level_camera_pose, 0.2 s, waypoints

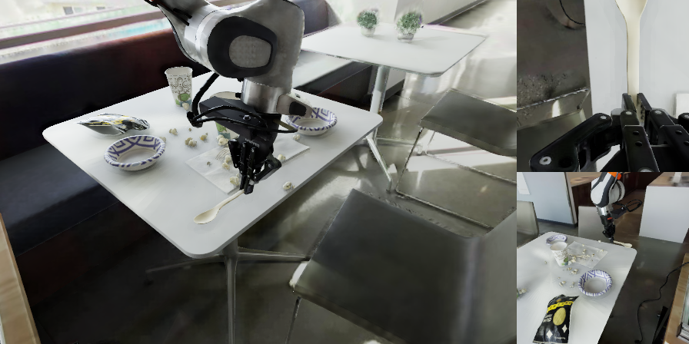R -31 420 543, -20 97 -15, -69 -3 72, 8. Camera 473, -1 58 82, 100 2 0
R492605386480597485431497572008

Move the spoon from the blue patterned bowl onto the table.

R492613385478596483437500578000
